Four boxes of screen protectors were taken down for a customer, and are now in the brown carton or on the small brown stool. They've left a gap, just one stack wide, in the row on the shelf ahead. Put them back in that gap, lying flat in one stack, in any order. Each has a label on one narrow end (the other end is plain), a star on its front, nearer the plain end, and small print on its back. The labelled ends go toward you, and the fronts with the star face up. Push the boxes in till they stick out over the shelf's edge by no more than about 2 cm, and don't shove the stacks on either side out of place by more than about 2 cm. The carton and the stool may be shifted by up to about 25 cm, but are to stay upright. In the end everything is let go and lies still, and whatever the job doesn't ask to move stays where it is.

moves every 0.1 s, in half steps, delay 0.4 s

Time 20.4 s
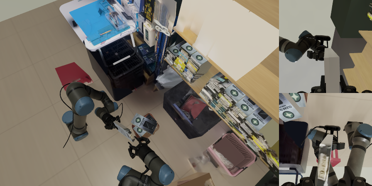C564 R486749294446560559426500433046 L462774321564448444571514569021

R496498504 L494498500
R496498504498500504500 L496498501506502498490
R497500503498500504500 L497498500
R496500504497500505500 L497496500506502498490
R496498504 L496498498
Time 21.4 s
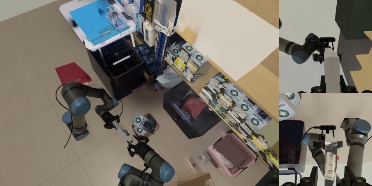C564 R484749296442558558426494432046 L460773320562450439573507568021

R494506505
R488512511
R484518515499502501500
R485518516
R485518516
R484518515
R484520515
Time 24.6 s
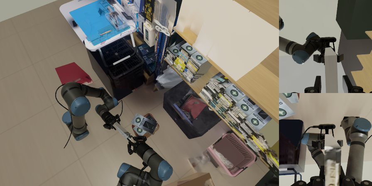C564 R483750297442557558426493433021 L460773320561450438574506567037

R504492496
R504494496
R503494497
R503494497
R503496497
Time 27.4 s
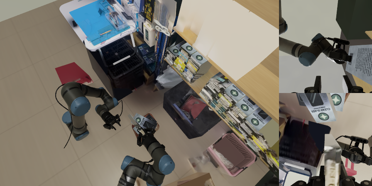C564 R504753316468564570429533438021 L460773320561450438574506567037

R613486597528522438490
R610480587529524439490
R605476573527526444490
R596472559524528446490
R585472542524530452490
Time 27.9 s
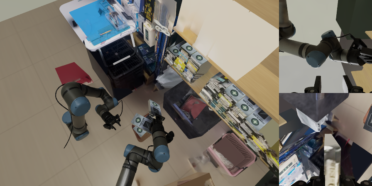C564 R527753337504555584447572455021 L460773320561450438574506567037

R575474527522532456490
R566478514521532463490
R556486503517530468490
R547490496516528475490
R536496489514524480490
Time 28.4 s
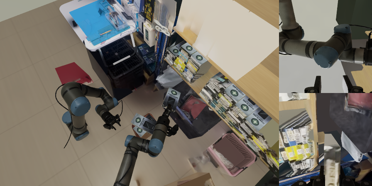C564 R550747351541527587477595481021 L460773320561450438574506567037

R528498489511520485490
R518500490508514488490
R510502494505508493490
hold
hold
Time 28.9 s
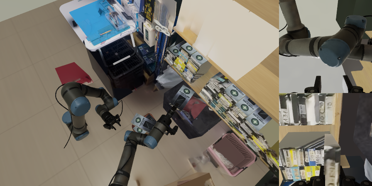C564 R561744351563505578496600497021 L460773320561450438574506567037

hold
hold
hold
hold
hold
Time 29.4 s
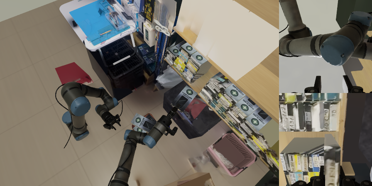C564 R563744349567500575500600500021 L460773320561450438574506567037

hold
R505504509 L501504501494498502500
R509510516499502501490 L503508503490496506500
R514512522 L505512503482492510500
R516512521 L505516503479492513500
R514512522500502500490 L508520503475490514500
R514510522 L508522506474490515500
R516506518500504500490 L510522505471490515500
R516500518 L508524506471490515500
R516498512500504500490 L510524505471490515500
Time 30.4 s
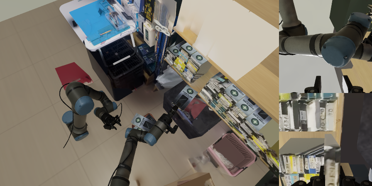C564 R566747353567501574500600499021 L461775322567448447570518569037

R515498511500504500490 L508524506472490517500
R511500509500508500490 L510524505471490518500
R508500509500510500490 L507524505471490518500
R502498514500514500490 L508524503472490517500
R498498518500516500490 L510524505474490515500
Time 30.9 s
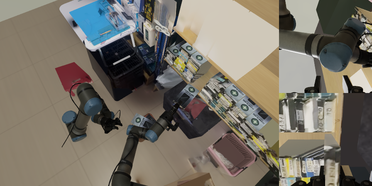C564 R569748357569501572500600499021 L463781323577446465560541568037

R494498524500516500490 L510524505474490515500
R494500524500516500490 L510524505474490515500
R500500527500514500490 L508524506475490514500
R504500529500512500490 L510524505475492514500
R512502529500508500490 L510524505477492513500
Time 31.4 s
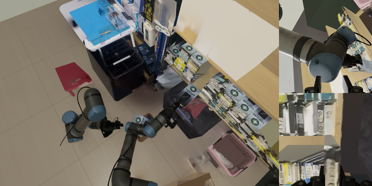C564 R570748360577501564500600499021 L465786325586452485547565560037

R514502528499506499490 L510522505477492513500
R518504527 L510522505478492511500
R521502521 L510522505477492513500
R524504518 L510520505478494511500
R524502518 L511520506480494510500
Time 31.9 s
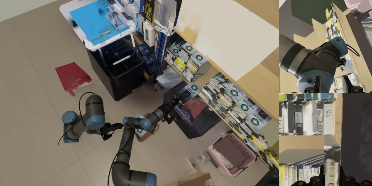C564 R571748366582501558500600499021 L467791327591459499536578550037

R524504518 L511520506482494510500
R524502518 L511520506482494510500
R525504516 L510518505482494510500
R525502516 L511518506481494509500
R525504516 L511518506484494509500
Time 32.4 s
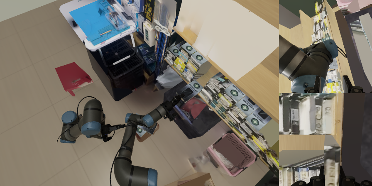C564 R576749371582500557500600499021 L470797329594469512525590537037

R524502518 L511520506484494509500
R526504517 L511518506485494508500
R526502517 L512518505483494507500
R525502516 L514518506484494509500
R526500517 L512518505484496509500
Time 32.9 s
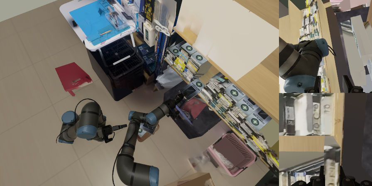C564 R581750374582500557500600499021 L473802331596479520515595526037

R525500516 L511518506485496508500
R526500517 L511516506485496508500
R523500517 L511516503487494506500
R526500517 L511514503487496506500
R525500516 L511514501488496505500
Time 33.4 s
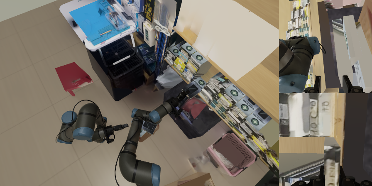C564 R586750378582500557500600499021 L475806333596488526508598515037

R526500517 L511516503487496506500
R519498512 L511512503490496506500
R515498511 L510512502490496506500
R505500503501500501520 L506506498494498502500
R503502500501500501520
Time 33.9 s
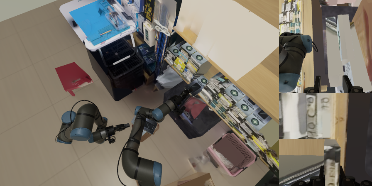C564 R592751381582500557500600499021 L478810334595496531503600505037

R499506499500500500520 L500498497
R497504497500500500514
R495502494
R492502494
R485494489
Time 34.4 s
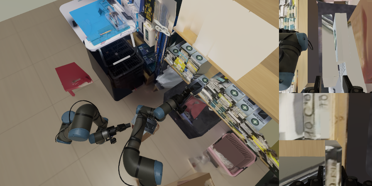C564 R594751383582501557500600499033 L479812335594500533500600500037

R481494488
R480494486
R480494486
R480494486
R478494487
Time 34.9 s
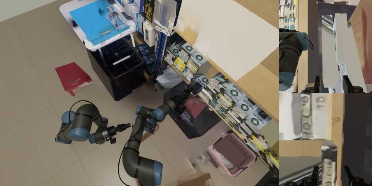C564 R592752382582501557500600499041 L479812335594500533500600500037

R481488485493500495513
R481482482485500489513
R485482484485500489513
R487484485486500491500
R488484487489500491500
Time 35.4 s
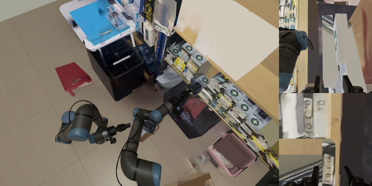C564 R588752379582501557500600498041 L479812335594500533500600500037

R487482485485500489500
R488484487488500489500
R491486490492500494500
R492488491492500494500
R492488491492500494500
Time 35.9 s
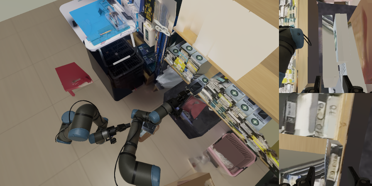C564 R585750375583501556508599487054 L479812335594500533500600500037

R491488490491500492500
R492488491492500494500
R492488491493500495500
R493490493493500495500
R492492494495498497500
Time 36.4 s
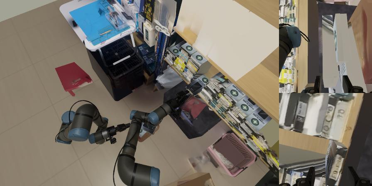C564 R583748373583501556513597480054 L479812335594500533500600500037

R493492495495498497500
R493492495
R496492496496500496500
R496492496
R496492496496500496500
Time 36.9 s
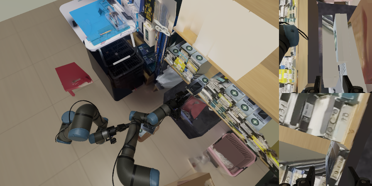C564 R582746371582501557517595474054 L479812335594500533500600500037

R496492496
R495492494496500498500
R496492496496500498500
R495494497
R495492497496500496500
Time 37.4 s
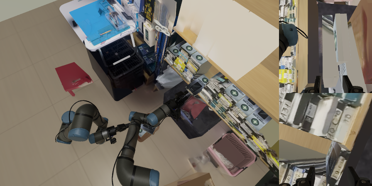C564 R581745371582500557519594472054 L479812335594500533500600500037

R493492495
R495492494496500496500
R496492496
R497492497
R497494497
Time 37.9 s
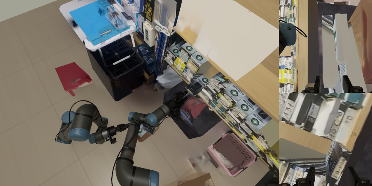C564 R581745370583500556521592468054 L479812335594500533500600500037

R499496499
R499496499
R499496501
hold
hold
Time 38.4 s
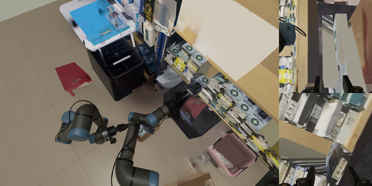C564 R580744369583500556522592467054 L479812335594500533500600500037

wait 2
R496496498497498500500
R482484495492490500500
R461468489485480498500
R438458478478470496500
R416454463472460496500
R393458446469452495500
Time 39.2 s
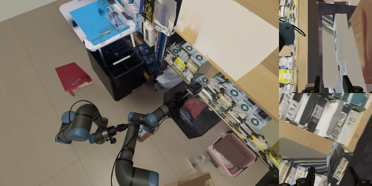C564 R580743369582501557522592467054 L479812335594500533500600500037

R370468426466446495500
R353486401465442497500
R336506379466438498500
R324526359469436501500
R319544345470436503500
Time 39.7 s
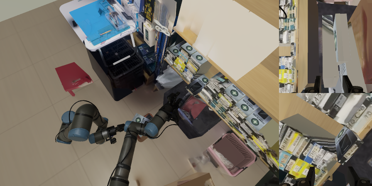C564 R559733360560513579538582457054 L479812335594500533500600500037

R321558335471436504500
R327568333476440506500
R341572339483446507500
R363570355487452509500
R385562377488460508500
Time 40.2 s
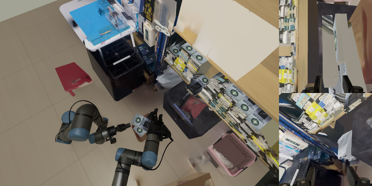C564 R524738332521533592557573461054 L479812335594500533500600500037

R416548406490470506500
R448530442496484504500
R479516476497492503500
R495506494
hold
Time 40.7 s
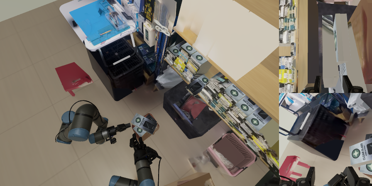C564 R490753297481546587565572476054 L479812335594500533500600500037

hold
hold
L510500502
L519500507
L528498510
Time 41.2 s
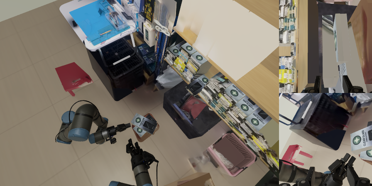C564 R487755294478547586565572478054 L480812335594500533500600500037

L529500514
L529500512
L528500513
L526502511
L525504513
L521504511
L516504509
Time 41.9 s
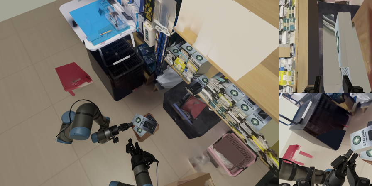C564 R487755294478547586565572478054 L485811336594500533500600500037

L511502506500500500463
L507502505500500500463
L501502504500500500464
L501502504500500500470
L501502504500500500470
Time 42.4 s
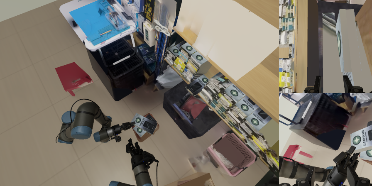C564 R487755294478547586565572478054 L489811338595500533500600500037

L501502504501500501470
L499482501
L500462500
L495440497499506493490
L489434494499512484490
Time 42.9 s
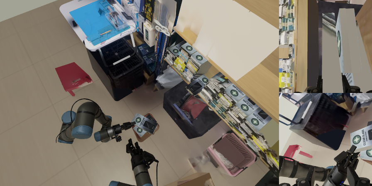C564 R487755294478547586565572478054 L490811338595500532500600500031

L481438490500522473490
L477446486500526467490
L475456484501530465490
L474462483501530465490
L474462486501530465490
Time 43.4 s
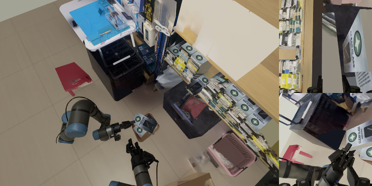C564 R487755294478547586565572478054 L488800337596493526507600500031

L474464486501530465490
L474462486501530465490
L474462486501530465490
L473462484501530465490
L474464486501530465490
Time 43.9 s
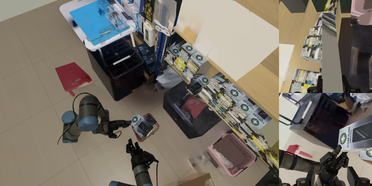C564 R487755294478547586565572478054 L483792334595468506532595496031

L474466486499528466490
L475466487500528467490
L479472489500522473490
L485478492501518480490
L492490494499508490490
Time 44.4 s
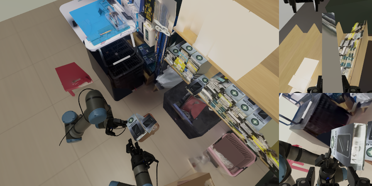C564 R487755294478547586565572478054 L477783331579441483557581485031

L496496498
hold
hold
hold
hold
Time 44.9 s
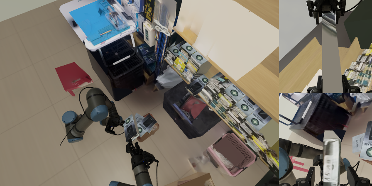C564 R487755294478547586565572478054 L474778329568431475565573478031

R501504510
R499508520
R497512527
R496512525
R497514527
R497512527
R497512527
R496512525
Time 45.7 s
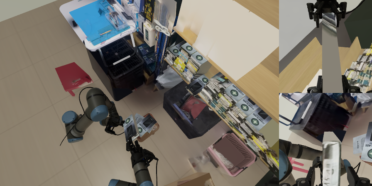C564 R487757297478547586565572478054 L473778329568431475565572478031

R499508517501500501460
R498504507501500501460
R501500499500500500460
R501500499500502500460
R501500499500500500469
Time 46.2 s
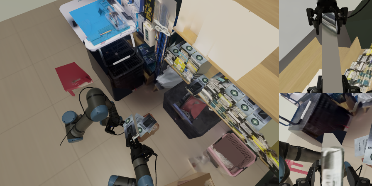C564 R486759303477547586565572478054 L473778329568431475565572478031

R500500500500500500469
R499500499500500500469 L500500500500500500514
L501500501500500500514
R500498497 L500500500500500500514
R502496496 L500500500500500500509
